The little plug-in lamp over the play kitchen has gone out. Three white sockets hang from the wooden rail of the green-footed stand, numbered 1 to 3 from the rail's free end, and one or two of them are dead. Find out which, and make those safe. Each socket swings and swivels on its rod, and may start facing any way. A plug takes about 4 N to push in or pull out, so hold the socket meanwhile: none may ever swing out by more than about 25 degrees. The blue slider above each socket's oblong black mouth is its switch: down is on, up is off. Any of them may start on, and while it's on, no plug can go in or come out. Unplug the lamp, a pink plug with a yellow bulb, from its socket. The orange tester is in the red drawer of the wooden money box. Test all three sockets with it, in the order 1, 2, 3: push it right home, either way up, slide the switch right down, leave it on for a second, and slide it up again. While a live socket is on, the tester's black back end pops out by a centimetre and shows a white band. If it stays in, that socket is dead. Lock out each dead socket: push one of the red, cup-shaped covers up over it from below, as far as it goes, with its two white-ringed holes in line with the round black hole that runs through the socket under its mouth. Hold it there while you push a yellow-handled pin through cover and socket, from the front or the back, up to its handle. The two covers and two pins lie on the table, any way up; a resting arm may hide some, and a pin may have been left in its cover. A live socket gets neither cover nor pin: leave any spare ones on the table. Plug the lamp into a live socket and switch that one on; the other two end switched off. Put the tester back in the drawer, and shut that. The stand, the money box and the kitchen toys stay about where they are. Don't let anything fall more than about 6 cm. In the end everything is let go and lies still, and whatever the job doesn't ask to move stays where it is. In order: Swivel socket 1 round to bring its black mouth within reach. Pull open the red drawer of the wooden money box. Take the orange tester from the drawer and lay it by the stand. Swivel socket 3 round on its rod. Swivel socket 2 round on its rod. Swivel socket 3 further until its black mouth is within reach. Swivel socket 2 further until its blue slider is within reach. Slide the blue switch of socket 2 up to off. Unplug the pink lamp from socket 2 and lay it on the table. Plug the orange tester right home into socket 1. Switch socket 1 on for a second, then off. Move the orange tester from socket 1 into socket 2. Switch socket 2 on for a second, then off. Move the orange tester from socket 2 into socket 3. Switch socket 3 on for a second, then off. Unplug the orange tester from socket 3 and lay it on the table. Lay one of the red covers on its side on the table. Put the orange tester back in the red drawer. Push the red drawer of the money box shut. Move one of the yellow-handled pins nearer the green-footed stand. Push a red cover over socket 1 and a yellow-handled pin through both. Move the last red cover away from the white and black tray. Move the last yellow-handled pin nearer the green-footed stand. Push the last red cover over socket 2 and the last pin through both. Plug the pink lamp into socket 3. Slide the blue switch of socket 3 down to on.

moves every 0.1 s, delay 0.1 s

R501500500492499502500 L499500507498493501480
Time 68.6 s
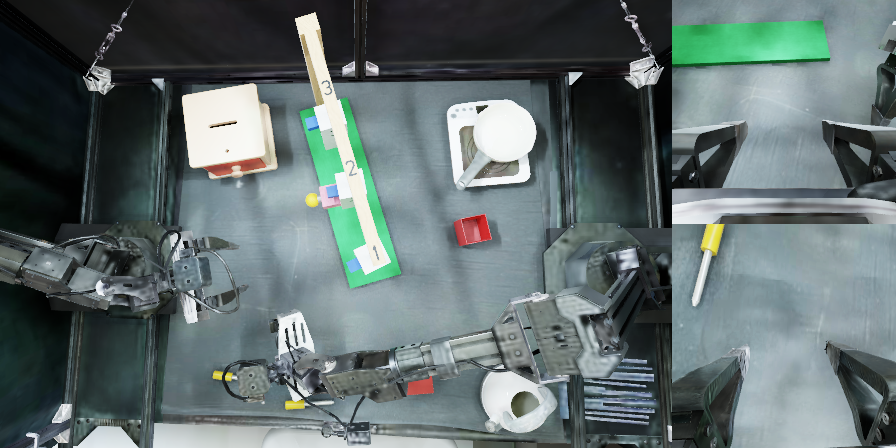C583 R460703210440579510486478596065 L450686247573566518476499597065

R501500499484497503500 L497499514496486502480
R501493501480498507500 L497498519495481503489
R501485504478501510500 L499495520495479503500
R504484503479505513500 L499494521494478503500
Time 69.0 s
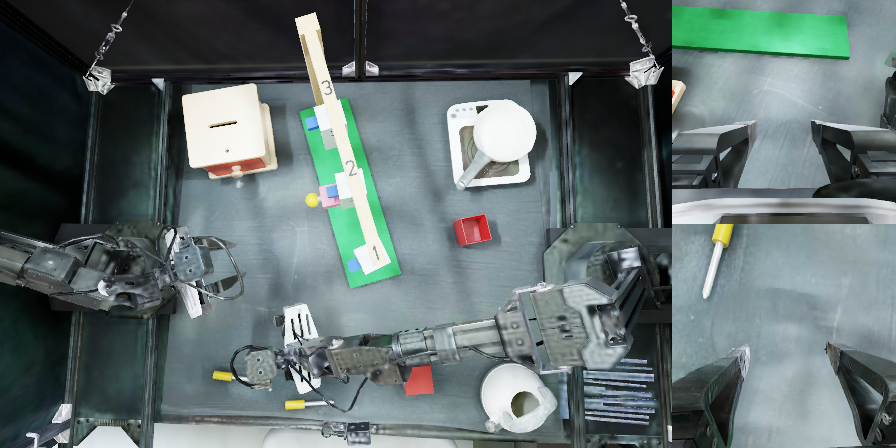C583 R462706209438579494484494598065 L448687251567569527462501592046

R507485502481507515500 L499493520494478502500
R511485502483509516500 L499493521494478502500
R514484503484510516500 L499494520495478502500
R518485504485510517500 L499494521495478502500
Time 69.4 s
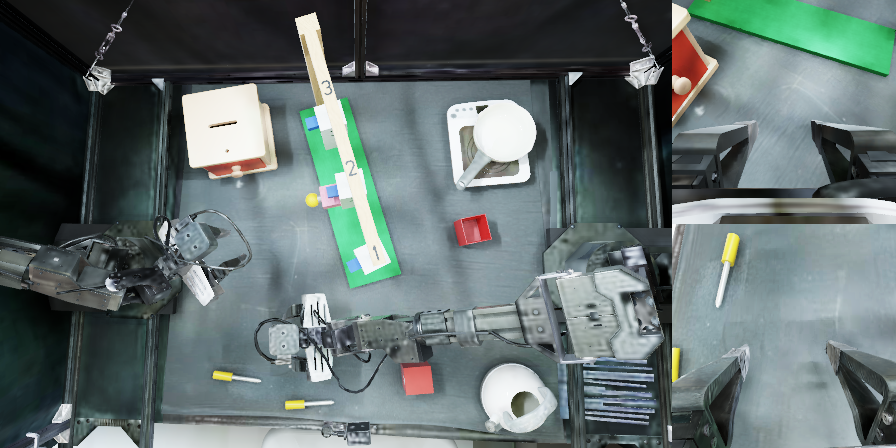C583 R466705210427566484492514599065 L446687258555574538439505579046

R520485506485510517500 L499494521495478502500
R524484508490511518500 L499494521494478502500
R528485510495513518500 L499493521494478502500
R528485509502515517500 L499493520494478501500
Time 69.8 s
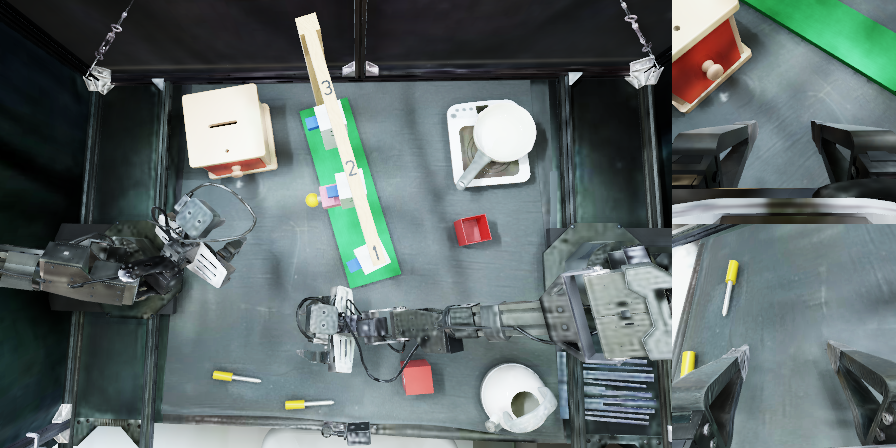C583 R474701215412546489503528596065 L445686266539580546419506558046

R528486509506516515500 L500493520495478501500
R527486512508517512500 L499494520495479502500
R525486515510518510500 L499494521495479502500
R524486517511519509500 L499494521495478501500
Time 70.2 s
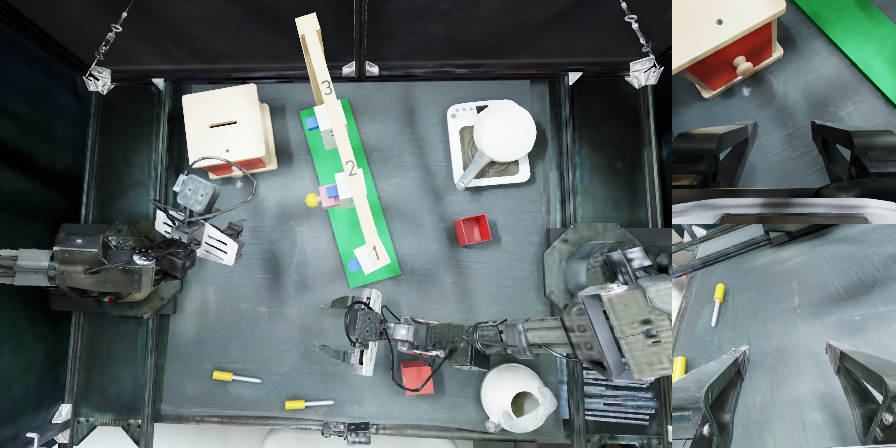C583 R482698218406534508516521596065 L443686272525584549408505539046

R524485516511519507500 L499494521495478501500
R524486514511519506500 L499494521495478501500
R525485513511519505500 L499494521495478501500
R526485512511519504500 L499495521495478501500
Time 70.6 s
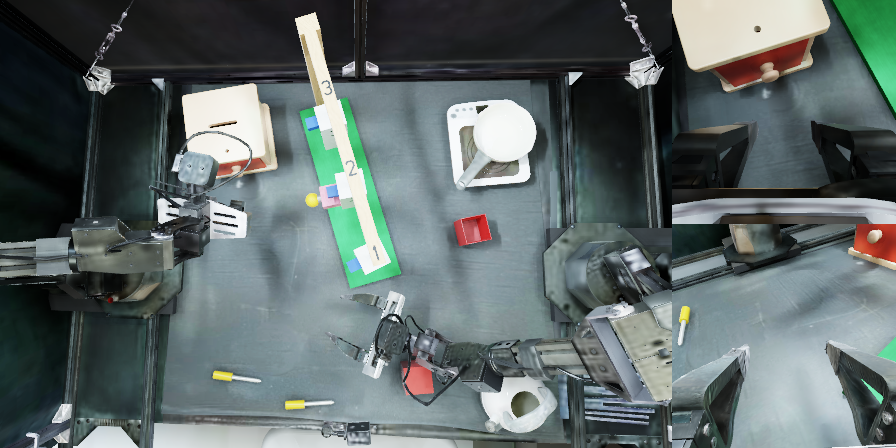C583 R491692225409521537539508592065 L441686280506588547401502511046

R526486511510520503500 L499496521495478501500
R525485509509521502500 L498503522496481501500
R524486507508521502500 L498509523497483500500
R524486507506522501500 L500506516499489499500
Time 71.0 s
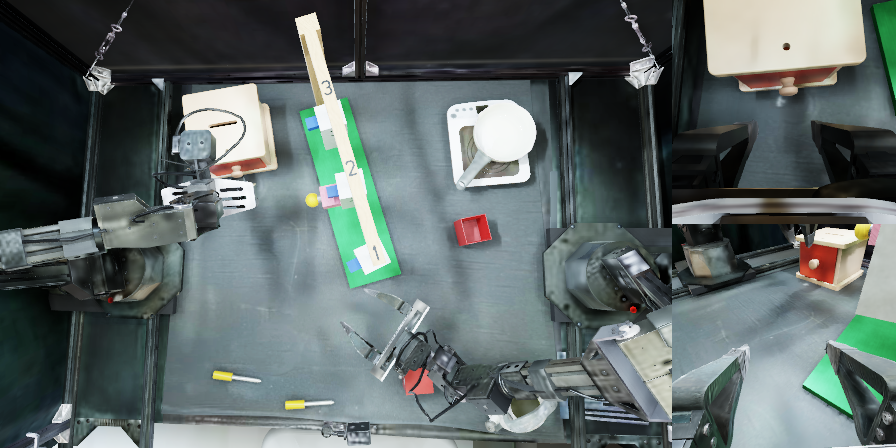C583 R500687230421513560561500580065 L439689286492590542401497488046

R524487506504522501500 L502500509500495498500
R522488506502521500500 L504495504501498498500
R519490505501519500500 L504494504501499497500
R514492503501514500500 L503494504501499497500
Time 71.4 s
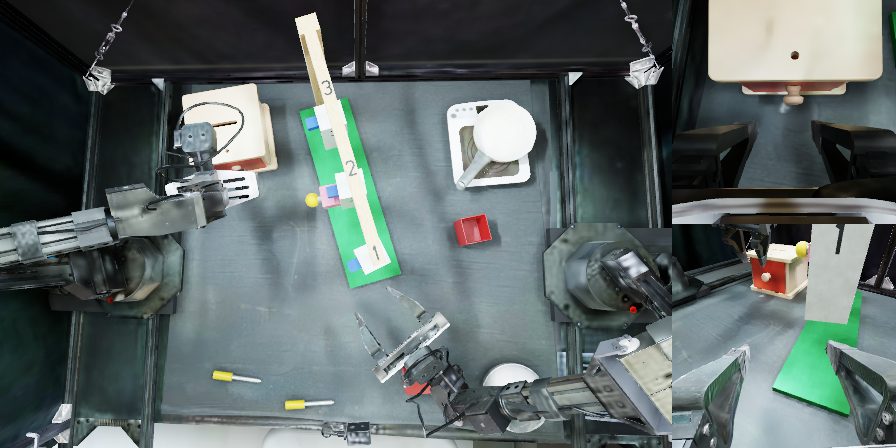C583 R508682233440511579579498561065 L439690288490591541401496484046

R508495505500511500500 L504494504501499497500
R504497506500508500500 L503495503
R502498506500506500500 L501496502
R501498507501506500500 L500497501
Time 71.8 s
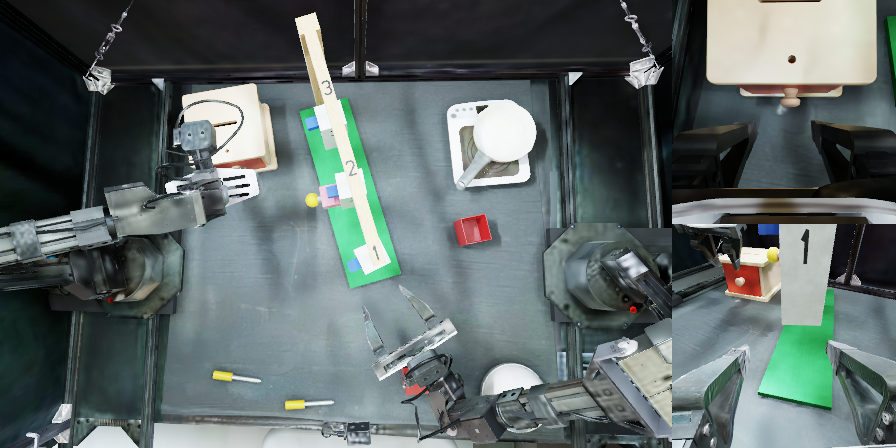C583 R511680235448511585585498553065 L440689288491591541401498484046

R501498508501506500500 L500498501
R501497508501506500500
R500497507500505500500
R500499505
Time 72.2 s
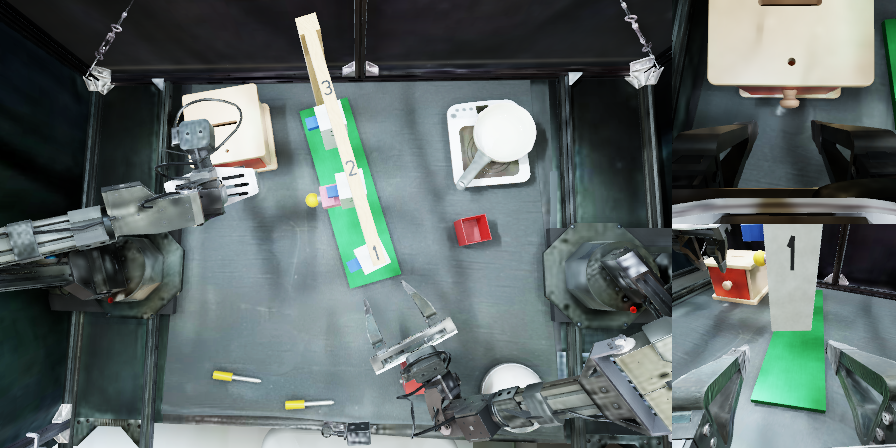C583 R512680237454512588589499546065 L440689289492591541401499483046

R499499502
R498499501
R498499500
R498499500
R498499500
R498499500
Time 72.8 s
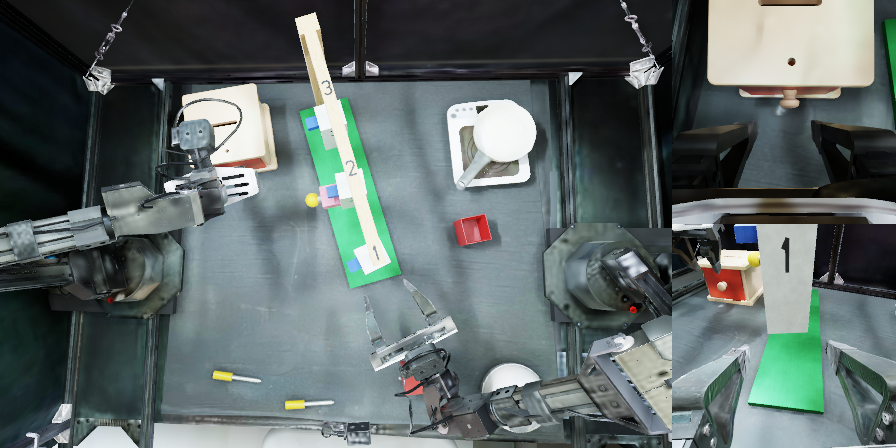C583 R512679238456512589589499545065 L440689289492591541401499483046

hold
hold
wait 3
R495501511 L500514507
R490501522 L499527514
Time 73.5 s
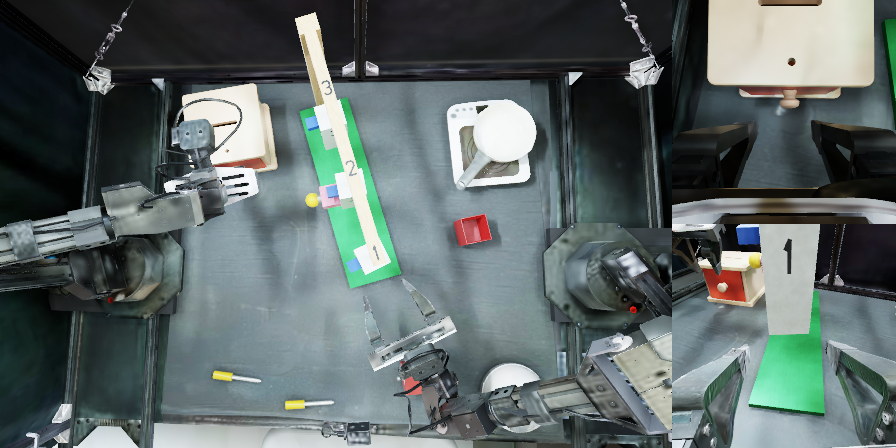C583 R511679239455511589589499545065 L440689289493591542401500484046

R491502521 L497525512
R491502524 L494529513
R490502525 L495534514
R492502520 L494528511
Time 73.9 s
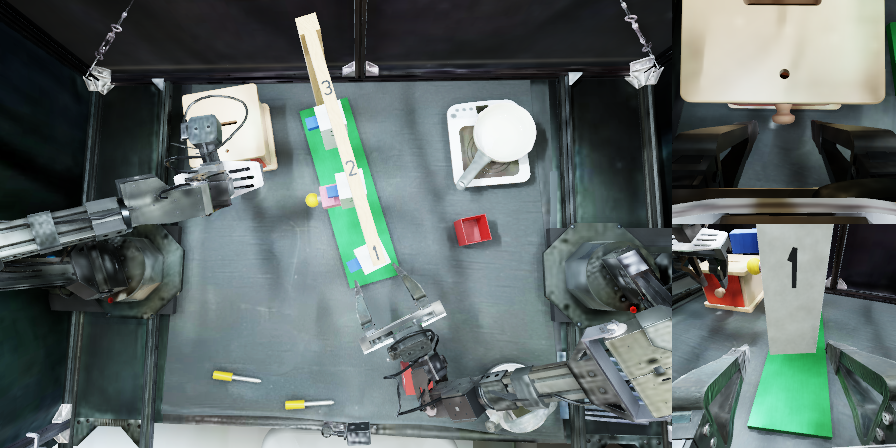C583 R507679246456511589590499544065 L440697294493590542401500483046

R498501513 L495516505
R501501503 L495508500
R502501499500498499470 L495506498499499502464
R502501499500498499470 L495505497499499502464
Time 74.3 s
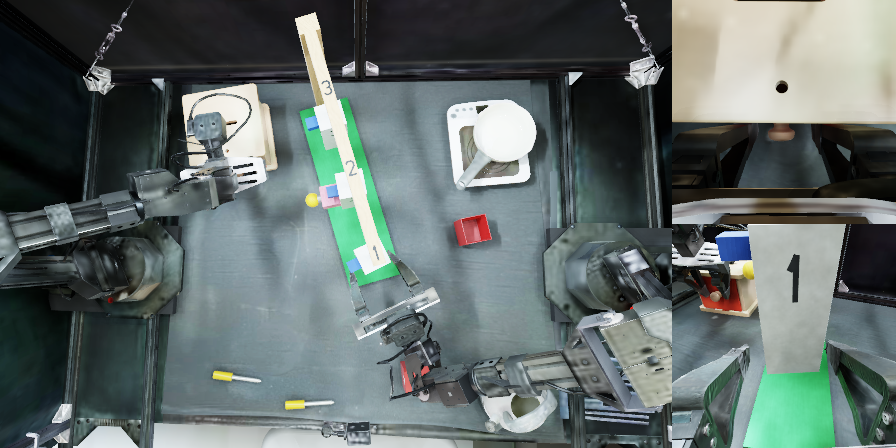C583 R505680250456511589590499544054 L440702297493590542401500483032

R502500499500499500482 L495504497499500502478
R501499498500499500492 L496504497499500501487
R501499498500499500491 L497504498499500501487
R501499498500500500491 L497504498499500501487
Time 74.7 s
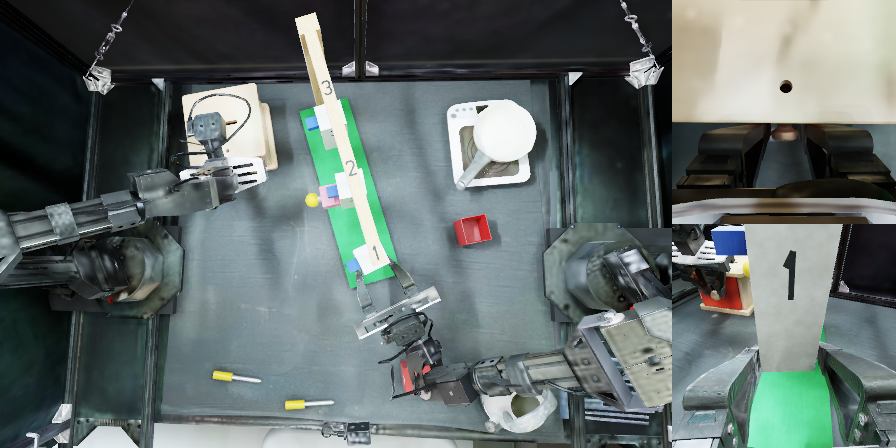C583 R506680251456511589589498545044 L440702297493590542402500483023

R500499499500492500490 L499503483
R501500499500485500490 L502503468
R500500498499486501490 L503503468
R500500499499485501490 L502503465
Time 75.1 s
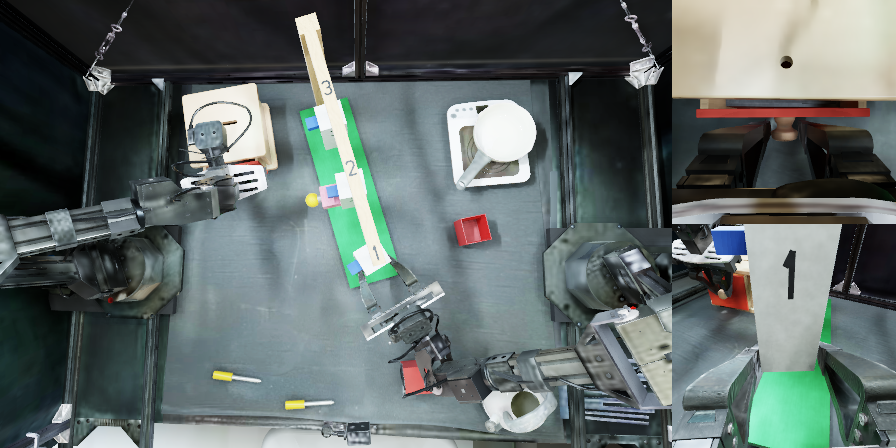C583 R506680250445512583583498556044 L441702290492590542402500482023

R500500501500483501490 L503503462
R500500502500486500490 L502503466
R500500504501485500490 L503502465
R500500503501483500490 L503502462
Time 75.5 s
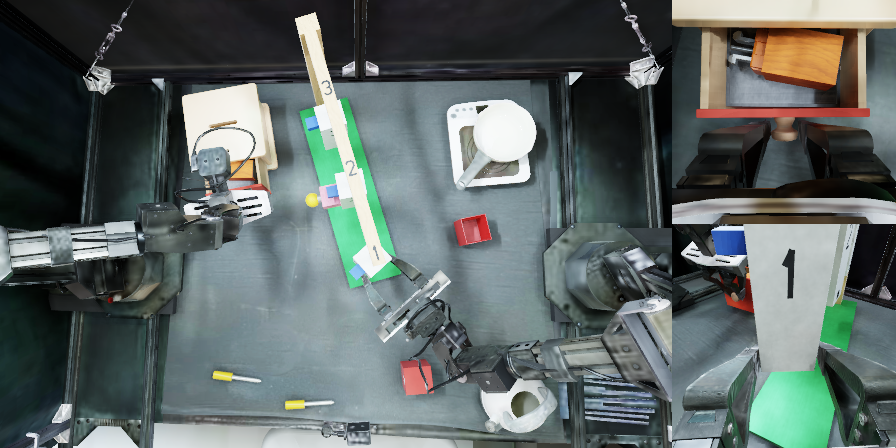C583 R506680249431512572572499569044 L443702281492590542402500482023

R500500504501486500490 L503502467
R500500504500485499490 L500502481
R500500504500482500490 L499502493
R500500505501479500490 L498502497500500501518
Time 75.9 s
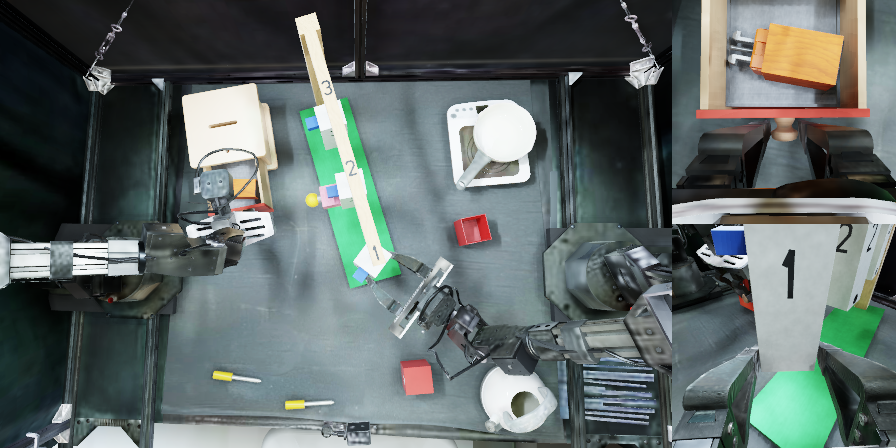C583 R507680248416513554554500584044 L444702272493590542402500483023

R500500505501478500490 L498502497500500501518
R500501506501478500490 L498502497500500501513
R500500506501477500490 L498501498
R500500506501478500490 L499487493499508502509
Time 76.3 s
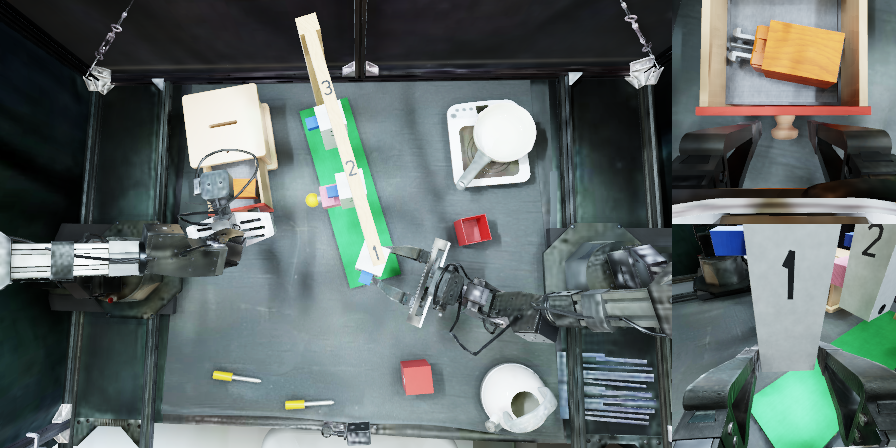C583 R507680248405512527527500596044 L444702272493591542402500482040

R501501506501478500490 L501473489499515502509
R500500506500478500490 L504467489498519501505
R500500506501478500490 L507468491498520500500
R500500507501478500490 L507472495498520500500
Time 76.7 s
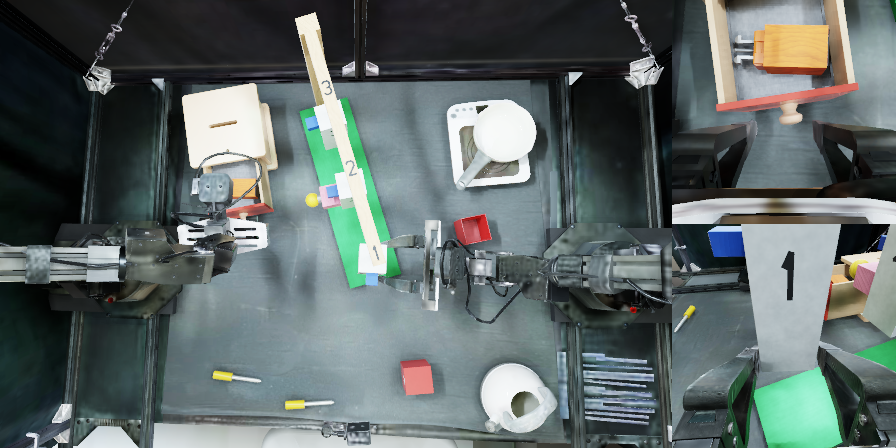C583 R507680248401513502502501600044 L443695269496591541400496500048

R500500507500478500490 L506475498498521499500
R497500507500478501490 L503478502498521499500
R496500507500478501490 L500480506498520499500
R496500507500478501490 L497483511497519499500
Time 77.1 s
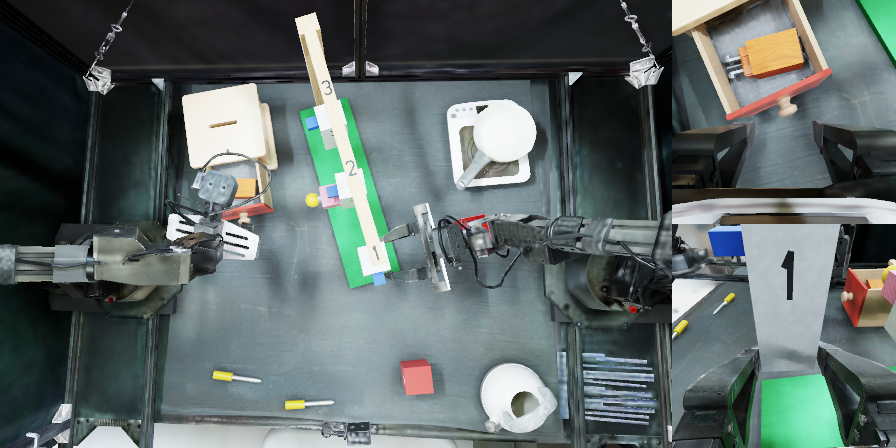C583 R508680248405513470470501595044 L443687268506593537405494530048

R496500507500478501490 L495486513497519499500
R496499508500478501490 L493490513498519500500
R496499508499478501490 L493492513498519500500
R496499508499478501490 L493493512498519500500
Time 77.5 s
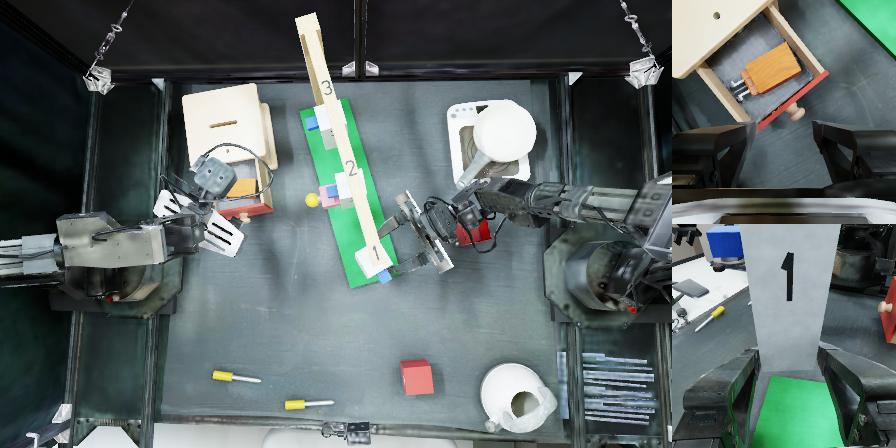C583 R508680247418513444443501582044 L441683272514594531416494554048

R496498508499479501490 L493493512498518500500
R496498509498479501490 L494494511498519500500
R496498509498479501490 L494494512497519500500
R496497510498487501521 L494494512497518500500
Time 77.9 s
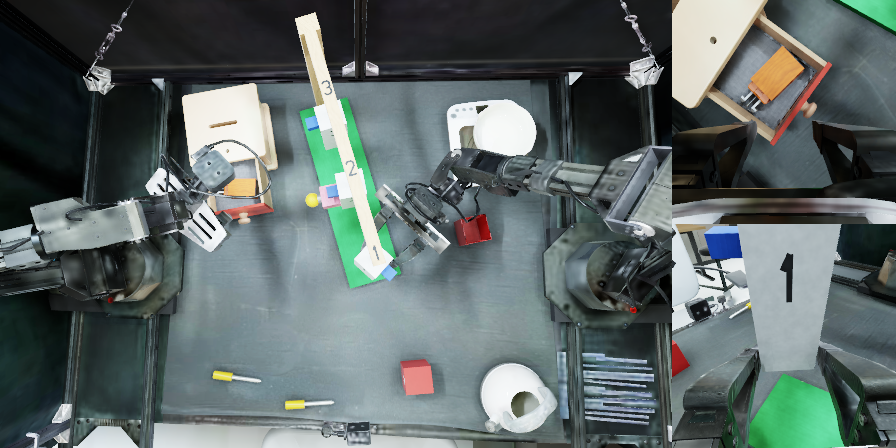C583 R509680247438512422422501562044 L437681275519595524434494575048

R495498510498496501521 L495494512497518499500
R496499509499501500515 L496493511498518499500
R496500507 L496492512498518499500
R500500513 L498492510498515499500
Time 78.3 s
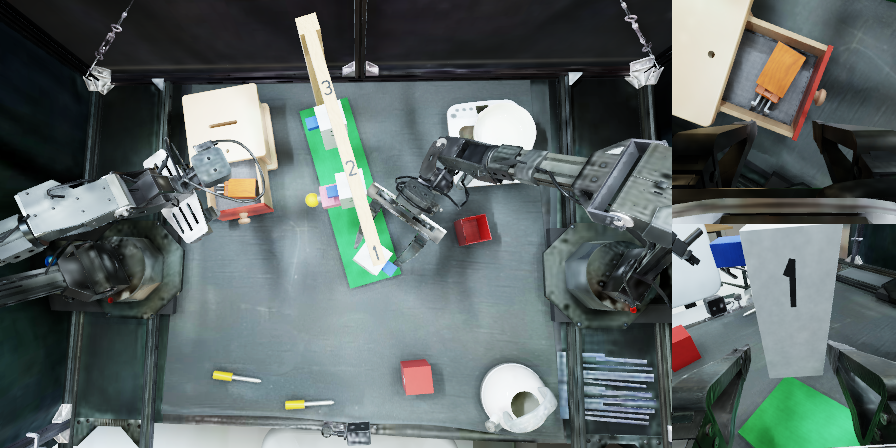C583 R509680248443512419418501558063 L434681278521597514455497589048

R504499519498503501500 L500492509499511498500
R507500520 L502493507499508498500
R506500517 L503494507500506498500
R505501513 L503493507500504498500
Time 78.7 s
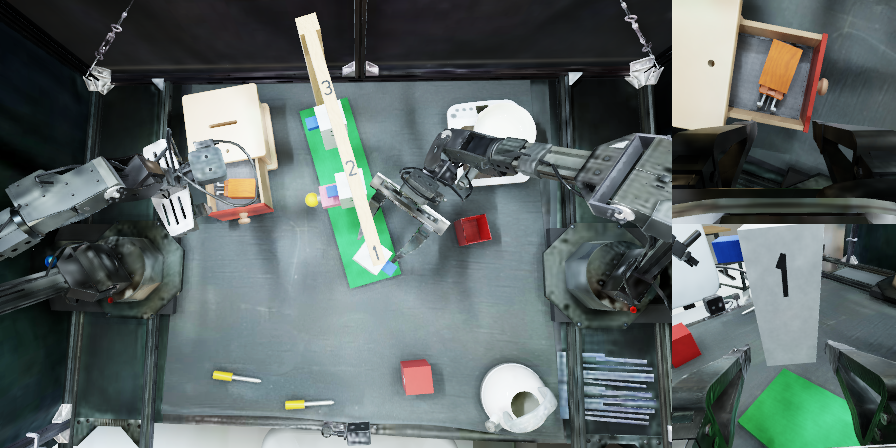C583 R511679253441511420419501559063 L433680279522597510467498594048

R504501511 L503494506500504498500
R503501509 L503494506
R501500507 L502494507500506499500
R499501505 L501493509500510499500
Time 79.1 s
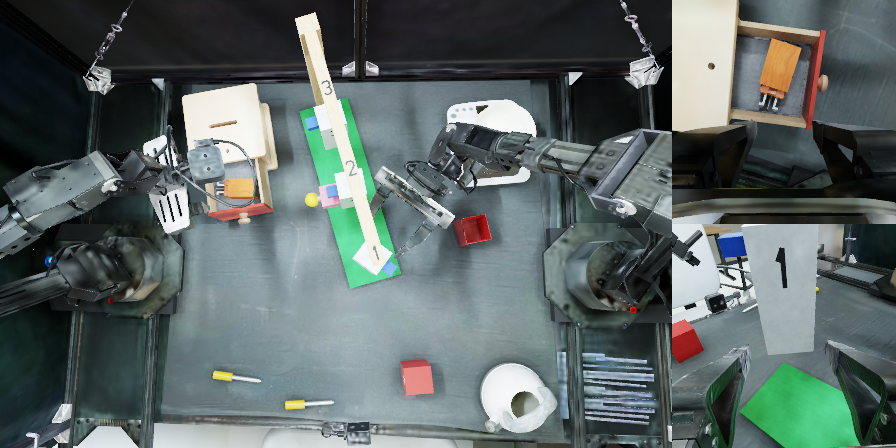C583 R512679255441511420419501559063 L432680280523597507473499596048

R499500504 L500493510499512499500
R499500504 L501494509500507499500
R499500504 L503495506
R498501503 L505495505
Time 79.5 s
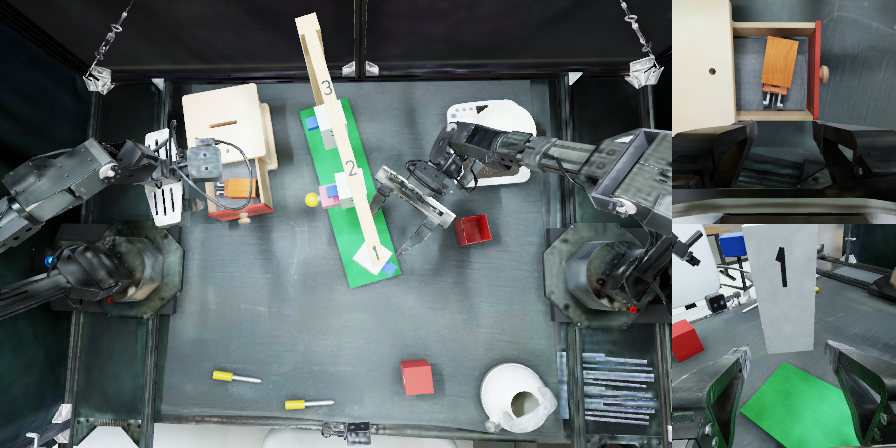C583 R512679255441511420419501559063 L431679281522597503483500599048

R498500502 L505495504
L505494504
L504495504
L503496503
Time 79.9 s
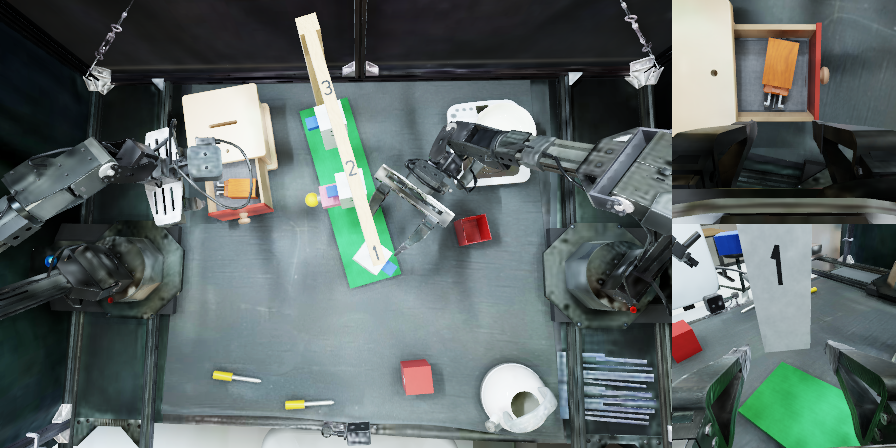C583 R512680256441510420420502560063 L431679282523597504483500599048

L502498502
L501499502
L501499502
hold
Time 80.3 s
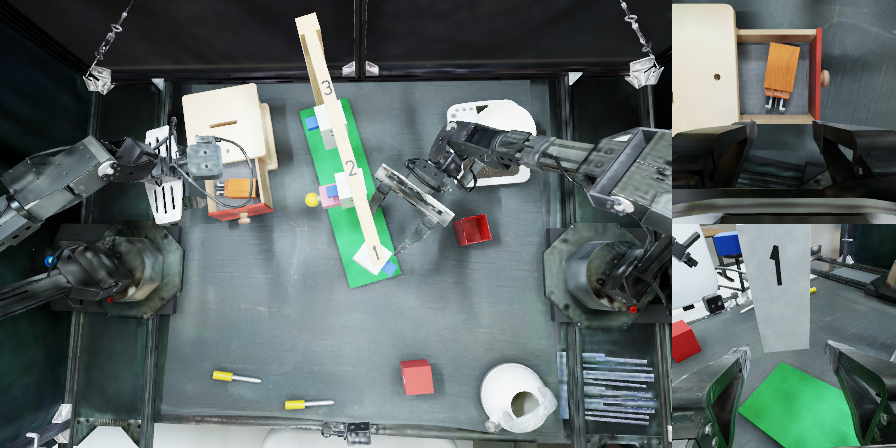C583 R512680256441510420420501560063 L432678282524597504483500599048

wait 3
R505499514500503500500 L509506503500503498500
R509498529500507500500 L518512505500507496500
R511498535500508500500 L520513505500508495500
R508498538500510500500 L521514505500508495500
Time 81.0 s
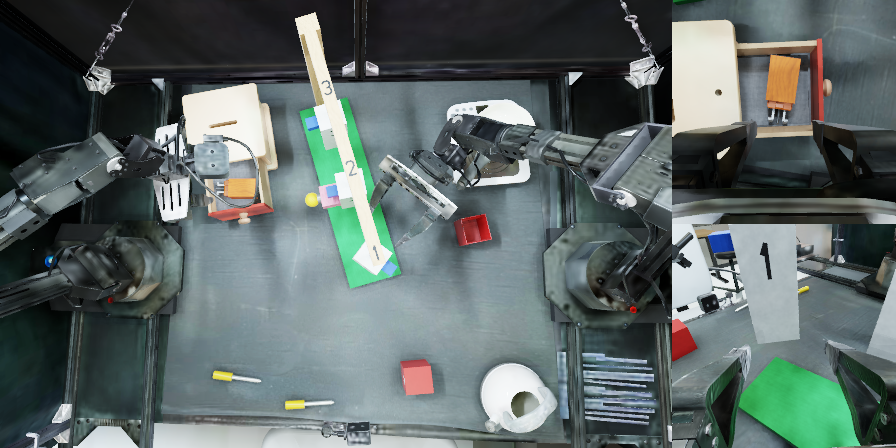C583 R513679262437510423423501564063 L436680284527596503489500599048

R504496537501511500500 L522516505500508496500
R501496536501511500500 L521516504499508496500
R498497538500512499500 L516516501499505497500
R495496539500513499500 L511515499
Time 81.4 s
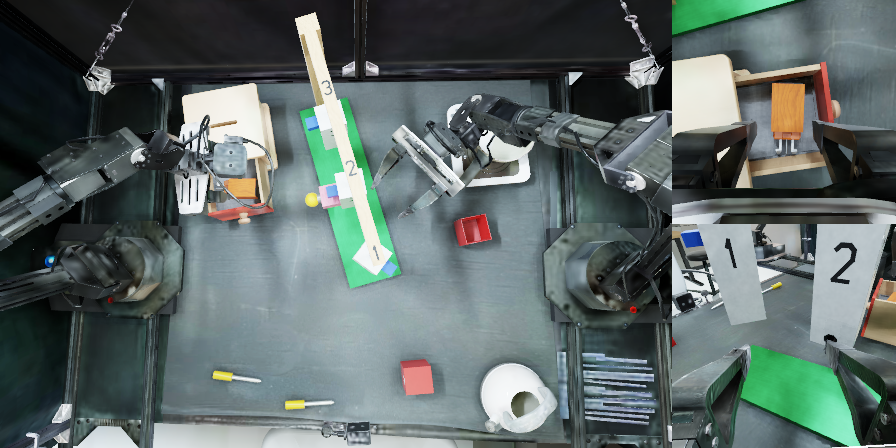C583 R514679275427510432432501573063 L443685287532595500498500600048

R494498537500512499500 L507515497
R491499538500513500500 L503517495
R487500539499513500500 L500518494
R487500536499513500500 L498517494
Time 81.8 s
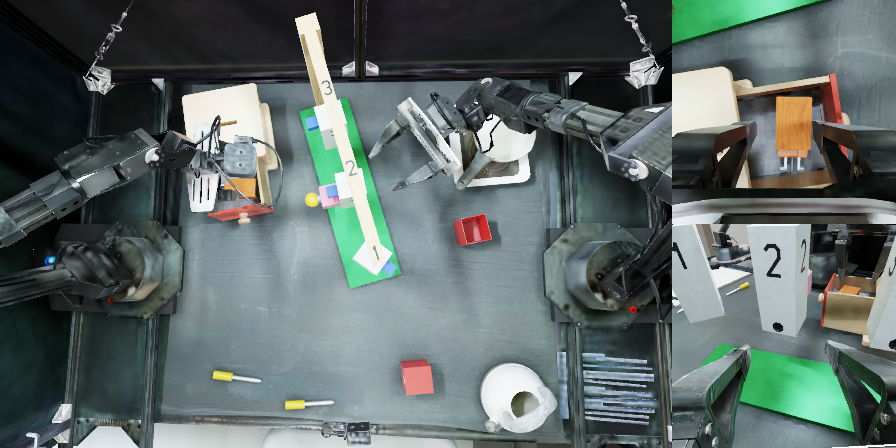C583 R511678290416510446446501584063 L446691288534594501499500600048

R485501536499513499500 L498517494
R482500538500514499500 L498518494
R482500536500513500500 L497518495
R474500526500513500500 L496513496
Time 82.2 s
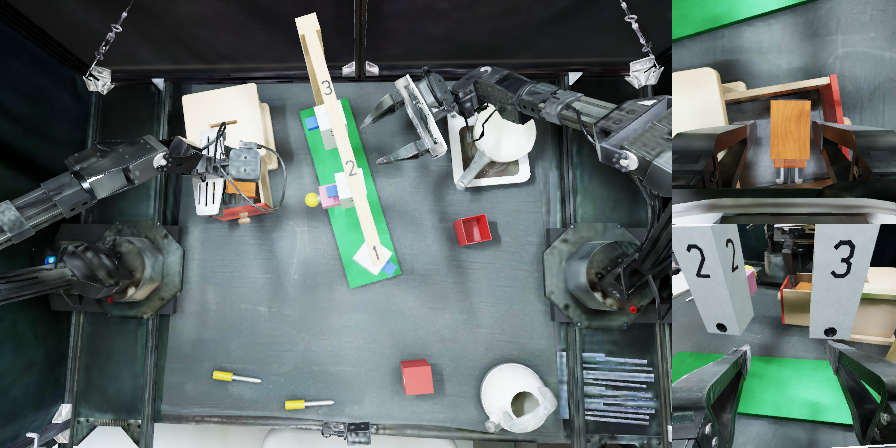C583 R506679301410511458458501591063 L447694287535594500500500600048

R467502519500513500500 L495508498
R471501508500509500500 L494506498
R469501495499504500500 L495505498500500502478
R466501491 L495505498500500502478
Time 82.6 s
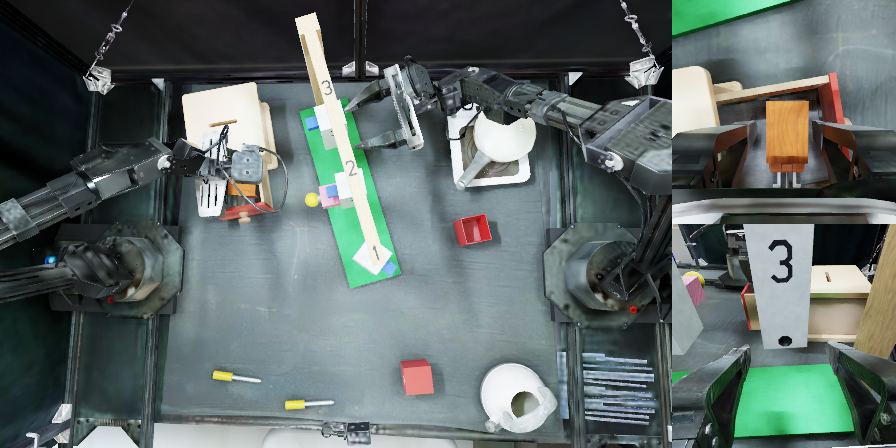C583 R496680308405511472472501596063 L447696287534594500500500600039

R475500491 L495504497500500501488
R486498493 L496503497499499501492
R495497497500499500472 L496503497499500501492
R498497500500500500472 L497503497499500501492
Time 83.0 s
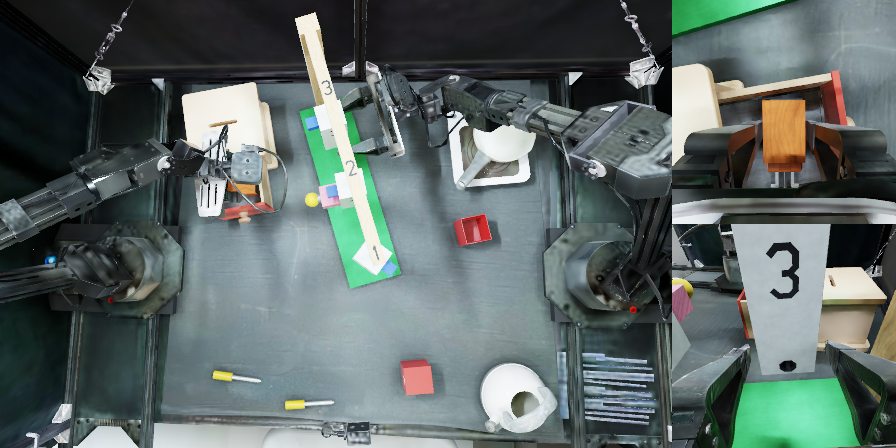C583 R490681306405511472471501596058 L447696287534594500500500600035

R499497500500500500483 L498502498
R499498500500500500493 L498502498
R499498500500500500493 L498502498
R499498500500500500493 L498502498
R499498499 L499487499
R499497500 L499472499
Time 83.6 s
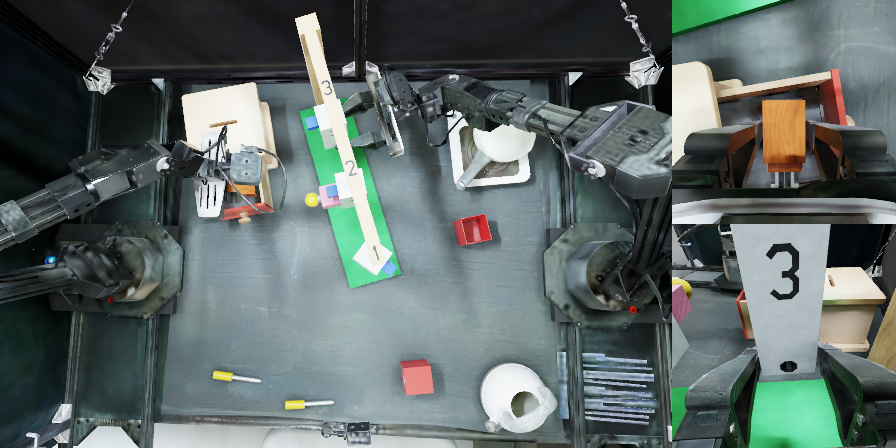C583 R489681306405511471471501596042 L446696286533594500500500600035

R499497500 L501470501
R500498500 L513468495
R500497500 L521469485502498498490
R500497501 L524471483502500497490
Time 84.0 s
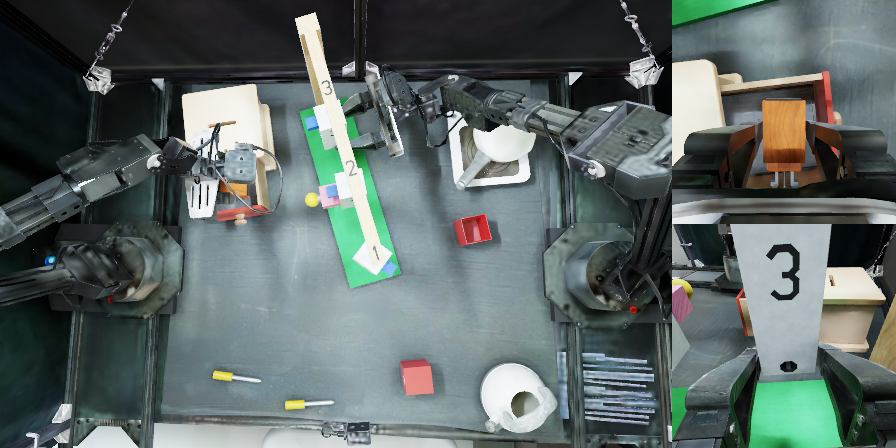C583 R489681306405511471471501596042 L445689283530595498496503600035

R500498501500495500490 L528481478503501497490
R500498501500490500490 L530490476503499496490
R500499502500486501490 L534495470503501496490
R501499504500490501504 L526495479502501496490
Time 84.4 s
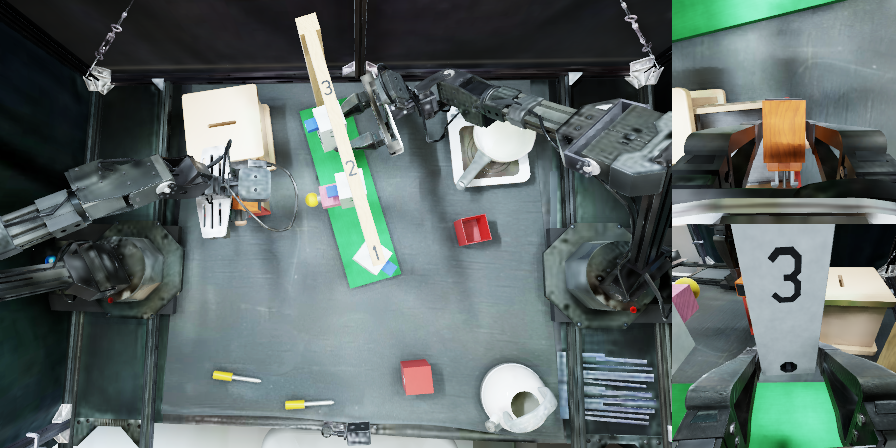C583 R489681305408512464463502593042 L452687275530595500495501600035

R502499505500490501500 L526497479501501497490
R502498506500489501490 L529499476501500497490
R502498506500487501490 L534500468501501497490
R502499506499491501504 L528497476501501496490
